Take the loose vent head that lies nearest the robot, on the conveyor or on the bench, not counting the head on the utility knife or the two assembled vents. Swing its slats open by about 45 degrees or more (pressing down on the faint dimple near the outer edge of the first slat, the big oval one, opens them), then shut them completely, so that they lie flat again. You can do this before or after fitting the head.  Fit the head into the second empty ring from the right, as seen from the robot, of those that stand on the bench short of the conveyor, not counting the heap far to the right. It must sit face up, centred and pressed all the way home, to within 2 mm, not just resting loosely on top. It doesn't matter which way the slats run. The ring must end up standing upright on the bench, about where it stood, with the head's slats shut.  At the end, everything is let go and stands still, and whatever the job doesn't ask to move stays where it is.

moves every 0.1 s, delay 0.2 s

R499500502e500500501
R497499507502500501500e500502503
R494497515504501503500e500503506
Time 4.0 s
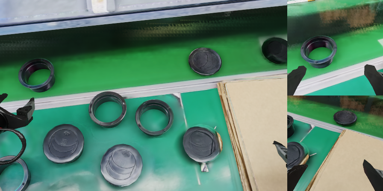C564 R589664304459559570586500551082e572646196 L411664332511559580599503484082e440658217

R491495523506501505500e500505509
R487494529507501506500e501507513
R484492535508501507500e501508516
R481490540509502509500e501509519
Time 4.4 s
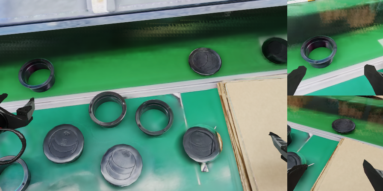C564 R587663311457552574587501549082e572647199 L411664332511559580599503484082e440658217

R479489544509503511500e500509522
R476488547509503512500e500509524
R474486550509503512500e500509527
R471485551508503513500e500509529
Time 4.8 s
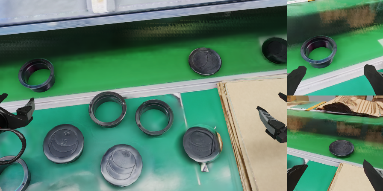C564 R580658328455535582589507546082e572651206 L411664332511559580599503484082e440658217

R469486552506504514500e500508531
R468488552504504514500e500507532
R465489551502504514500e499505534
R464492550500505514500e499504534
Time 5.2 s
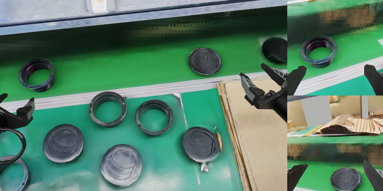C564 R569652353456516588589521540082e573654220 L411664332511559580599503484082e440658217

R461497547498504513500e499502535
R460502545496504512500e499500536
R460506541493504510500e499498536
R459511537491504508500e499496536
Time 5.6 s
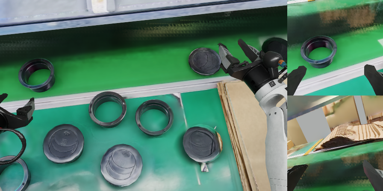C564 R557650370461509591587537534082e573655232 L411664332511559580599503484082e440658217

R459516533489504505500e499494536
R461521528487504503500e499493535
R464524523487504501500e499491534
R469528518486504498500e499490532
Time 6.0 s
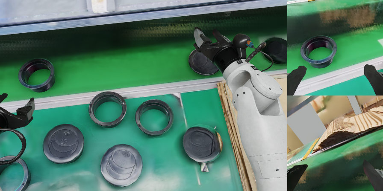C564 R540658387467521592583552518082e573653247 L411664332511559580599503484082e440658217

R475532513485504495500e499488531
R481532509485505494500e500487529
R488533505485505492500e500487527
R495531501486505490500e500486525
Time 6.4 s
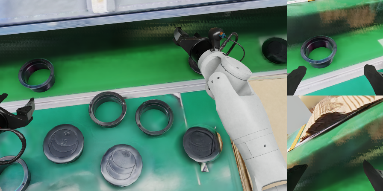C564 R531669393474539588585552502082e573649258 L411664332511559580599503484082e440658217

R502530498487506489500e501486523
R508527496488506489500e501486520
R513524495489506489500e501487519
R517520495490506489500e501487517
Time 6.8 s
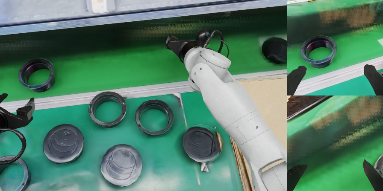C564 R531684392489562578591538483082e573643269 L411664332511559580599503484082e440658217

R518516495491506489500e500488515
R519512495492505490500e500489513
R518509495494505491500e501491510
R516507496495504492500e501492508
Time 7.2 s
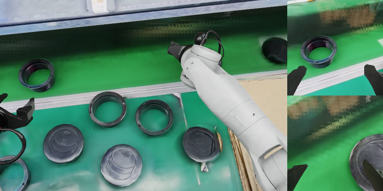C564 R537691389503572570593523472082e573639274 L411664332511559580599503484082e440658217

R511505497497503495500e501495505
R508502499498502497500e501497503
R505501499e501499501
hold
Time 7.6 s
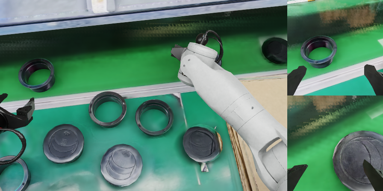C564 R542694387513576564593513466082e574637277 L411664332511559580599503484082e440658217

hold
hold
hold
R501505503501500501460
R502509507501500501460
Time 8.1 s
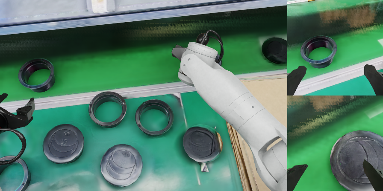C564 R542694387514576564593512465082e573636278 L411664332511559580599503484082e440658217

R502512507500500501460
R499509507500499501479
R500508506501500501491
R500508506
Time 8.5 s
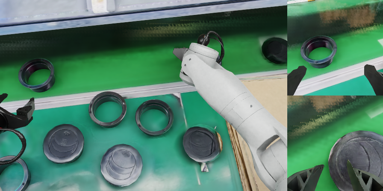C564 R543697390513576564593513465034e573636278 L411664332511559580599503484082e440658217

R499508505500500501500
R499506505
R499506505501500501500
R498505504
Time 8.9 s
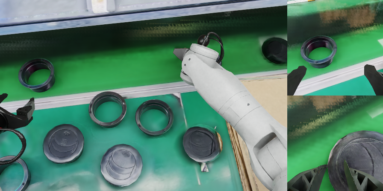C564 R544700392512576564593514465029e571636279 L411664332511559580599503484082e440658217

R499504502
R498503502
R498504501
R497504501
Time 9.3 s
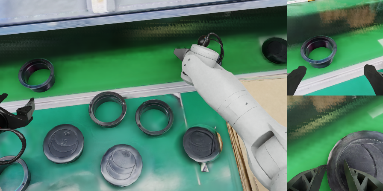C564 R544702393512575565593515465029e570636280 L411664332511559580599503484082e440658217

R498504501
R497504502
R497503502
R497503501
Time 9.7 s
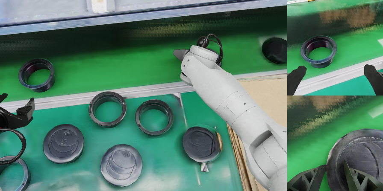C564 R544704393512575565593515465029e569636280 L411664332511559580599503484082e440658217

R497503502
R496504502
R496503502
R496503502
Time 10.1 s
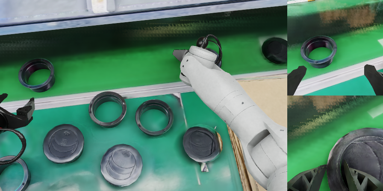C564 R544705394512575565593515465029e568636281 L411664332511559580599503484082e440658217

R497502501
R497502501
R498503501
R498503501
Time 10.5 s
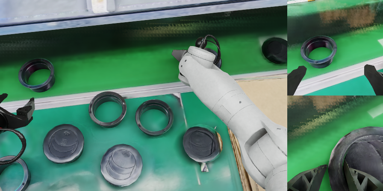C564 R543706394512575565593515465029e567636281 L411664332511559580599503484082e440658217

R498502500
R498501500
R497500500
R497500500
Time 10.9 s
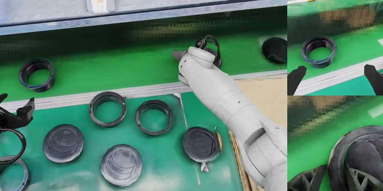C564 R543707394512575565593515465029e566636281 L411664332511559580599503484082e440658217

R498500500
hold
hold
R499500500500499501471
R499500500500499501471
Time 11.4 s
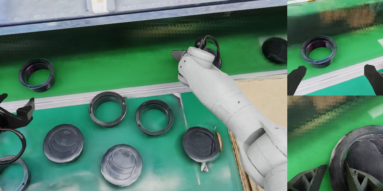C564 R543707394512575565593515465029e566636281 L411664332511559580599503484082e440658217

R500501500500500500483
R501501500500500500483
R501500500500500500483
hold
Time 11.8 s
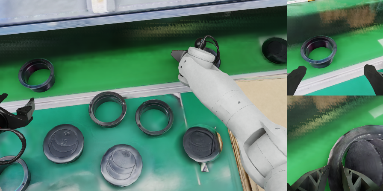C564 R542707395511575565593516466018e567636281 L411664332511559580599503484082e440658217

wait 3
R499489497
R496478495
R487463490
R481455483
R485470489
R494488498
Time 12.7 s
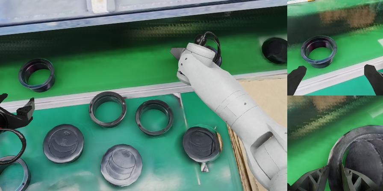C564 R540697391512575565593515465018e570636280 L411664332511559580599503484082e440658217

hold
hold
hold
hold
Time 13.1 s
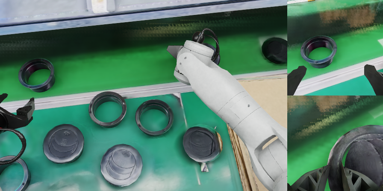C564 R538692389511575565593516466018e572636278 L411664332511559580599503484082e440658217

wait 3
R494496500e499499501
R480487500503497501490e499496504
R458476498506494501490e499493507
R443468491508492501490e499489511
R431465481508489502490e499486513
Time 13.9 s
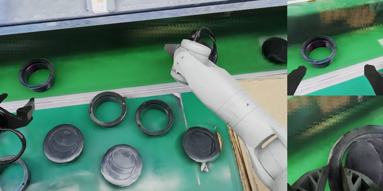C564 R532689389509573567593517468018e571635280 L411664332511559580599503484082e440658217

R427468469507487502490e499483514
R430475456505487502490e499481515
R436485444502487501490e499480515
R449497435500487499490e500479514
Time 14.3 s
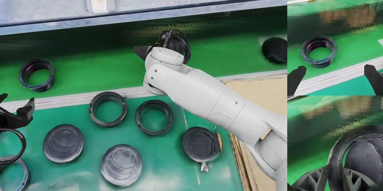C564 R502675378495566575596523486018e571629285 L411664332511559580599503484082e440658217

R464507430497488498490e501479513
R480514431495490496490e501479512
R493516437495492495490e500481510
R502517446495494495490e501484508
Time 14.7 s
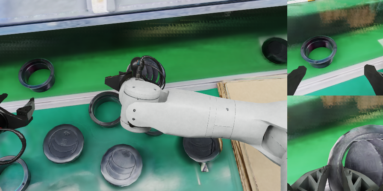C564 R486676354486569571598522498018e572622290 L411664332511559580599503484082e440658217

R506515459495496495490e501489505
R506509476497498497490e500493503
R502503491e500497501
R501501498
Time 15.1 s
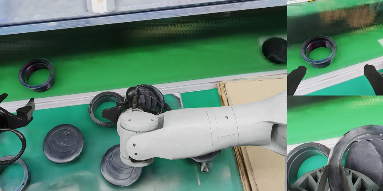C564 R485682335485575565599516504018e572616293 L411664332511559580599503484082e440658217

hold
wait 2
R493499501501499500490e496505499
R472496504503496502490e485518496
R448492506505493505490e471534490
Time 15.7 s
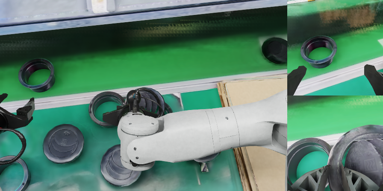C564 R485682333485575565599516504018e571617293 L411664332511559580599503484082e440658217

R436492506505494506490e461547480
R439496506503498505490e453555468
R454507505500502503490e451554457
R474521503495506499490e454548450
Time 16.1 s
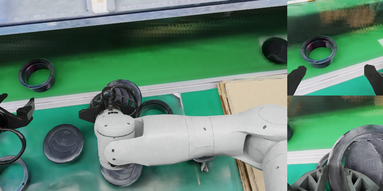C564 R465678337476568570597520515018e559630287 L411664332511559580599503484082e440658217

R490534498491508496490e459538449
R500537494490507495490e468526457
R505530492492505496490e482514472
R503514495496502499490e493506488
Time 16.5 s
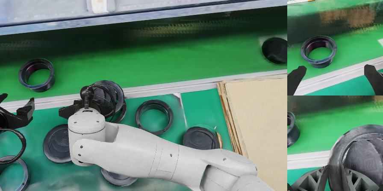C564 R455685339482571568598518508018e542647271 L411664332511559580599503484082e440658217

R500504499
hold
hold
hold
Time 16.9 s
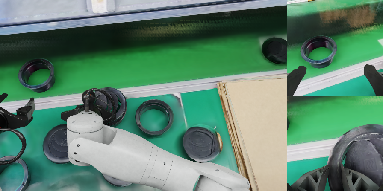C564 R456690338485575565599516504018e538650265 L411664332511559580599503484082e440658217

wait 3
R500502499
R500503499
R500504500
R500504500
R500504500
R500504499
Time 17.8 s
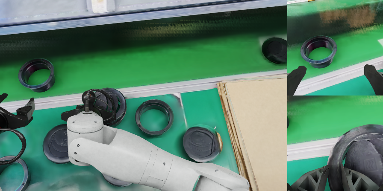C564 R455691338485575564599516504018e538650265 L411664332511559580599503484082e440658217

R500505499e497503493
R500505499e497503492
R500506498
R501503500
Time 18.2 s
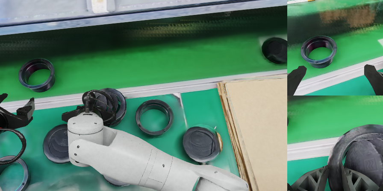C564 R455693338485575565599516504018e538651264 L411664332511559580599503484082e440658217

R501502500
R501503500
R501503500
R501504500
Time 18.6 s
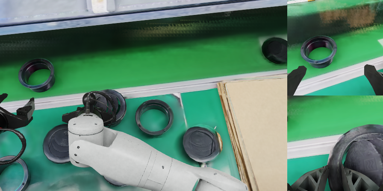C564 R455694337485575564599516504018e537651263 L411664332511559580599503484082e440658217

R501505500e497502494
R501506500e497502494
R501507499
R501506499
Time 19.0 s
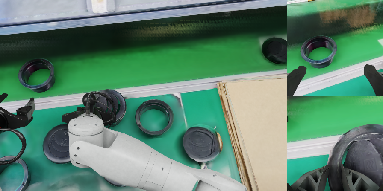C564 R455694338485574565599516504018e537651262 L411664332511559580599503484082e440658217

R501504499
R501505499
R500506499
R500500500
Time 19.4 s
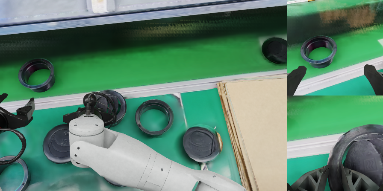C564 R455696338485575565599516504018e537652261 L411664332511559580599503484082e440658217

hold
hold
hold
hold
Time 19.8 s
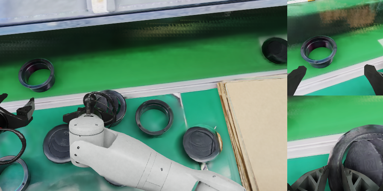C564 R455696338485575565599516504018e536652261 L411664332511559580599503484082e440658217

R497499500501500500518
R494497500501500500518
R496497497500499496515
R501498497500497492500
R502503497500496491500
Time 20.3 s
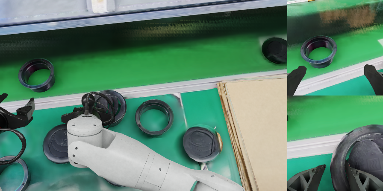C564 R454695337486575565599515504033e535651262 L411664332511559580599503484082e440658217

R503507499501497491500
R504507500501498495500
R506507500e501504493
R505505501e500504491
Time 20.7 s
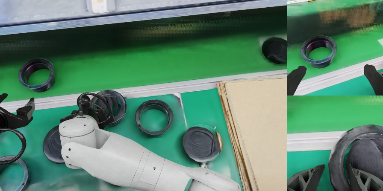C564 R455697336492576564600503509035e533650262 L411664332511559580599503484082e440658217

R502505499
R499487495
R500472492
R502469493
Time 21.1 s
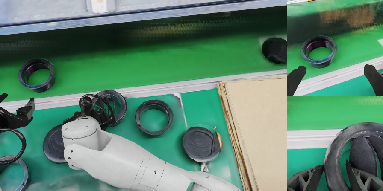C564 R457697336492576564600502509035e533651260 L411664332511559580599503484082e440658217

R506476495e499505488
R507488499e498505487
R504496500
R503498502
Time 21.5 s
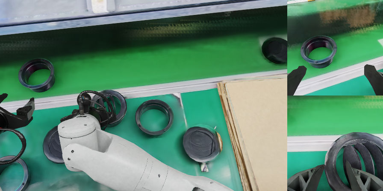C564 R458687334492576565599502510035e533652258 L411664332511559580599503484082e440658217

R503498502
R504499503e496502491
R504499503e495503488
R502500500
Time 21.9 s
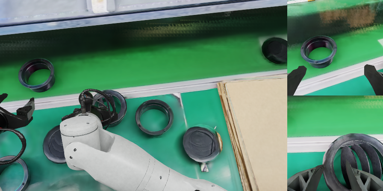C564 R460686335492576565599503510035e533653256 L411664332511559580599503484082e440658217

R502499502
R502498503
R503498503
R504498503e496501493
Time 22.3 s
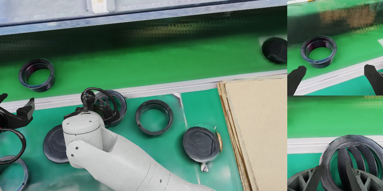C564 R460686335492576564600503509035e532654253 L411664332511559580599503484082e440658217

R504498503e496501492
R502499501
R501499502
hold
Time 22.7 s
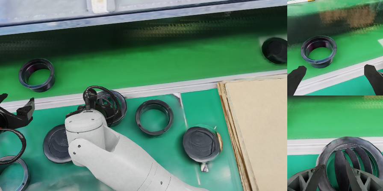C564 R462686336492576564600503510035e532654252 L411664332511559580599503484082e440658217

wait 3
R505502501500500500495
R509505502500500500495
R512507502
R510507501
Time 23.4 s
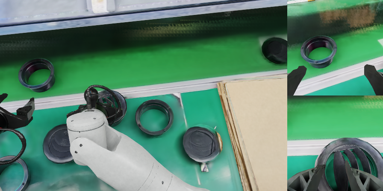C564 R463686336491576564599503510032e533654252 L411664332511559580599503484082e440658217

R509506501
R505504501e500502493
R506504501e499502493
R505505499
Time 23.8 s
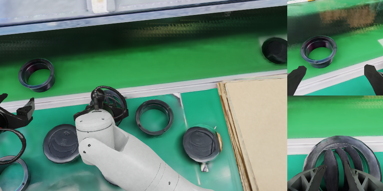C564 R467688337492576565599503510030e536655251 L411664332511559580599503484082e440658217

R507505500
R507505501
R506504501
R505503501
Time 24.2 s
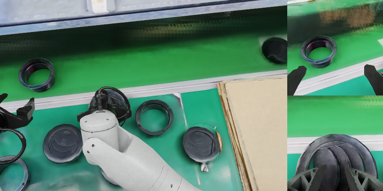C564 R469690337491576564599503510030e537656249 L411664332511559580599503484082e440658217

R505503501
R505503501
R505503500
R504502500
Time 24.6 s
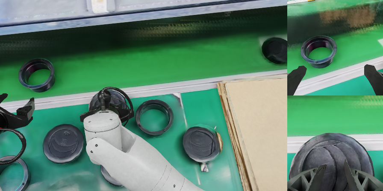C564 R470691338491576564599503510030e538656249 L411664332511559580599503484082e440658217

R504502500
R503501500
R502503500
R501503500
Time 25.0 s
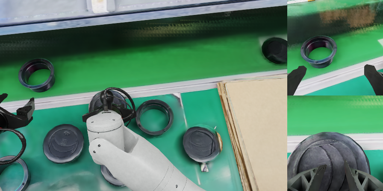C564 R472692338492576564599503510030e539657249 L411664332511559580599503484082e440658217

R502505500
R502504500
R502505500
R501505499
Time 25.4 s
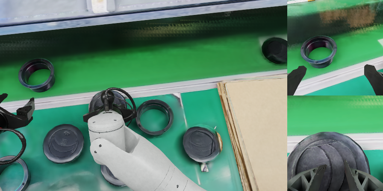C564 R472692338491576564599503510030e540657249 L411664332511559580599503484082e440658217

R501506499
R501505499
R501505499
R501504499
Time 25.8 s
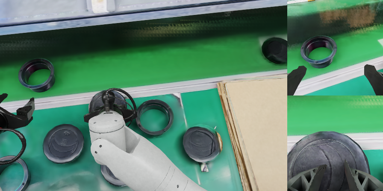C564 R472693338491576565600503509030e540657249 L411664332511559580599503484082e440658217

R501504498
R501504498
R501504498
R501504498
R501504498
R501493498
R501482498
R501469490
R502464481
